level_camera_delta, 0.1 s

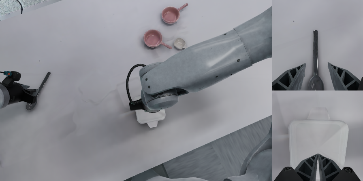R 48 739 155, 0 100 0, 98 0 21, 0. L -380 764 227, 16 90 41, 93 0 -36, 37. Camera 821, 0 96 28, 100 0 0

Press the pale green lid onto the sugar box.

R497503506500500501500 L500500500500500500501
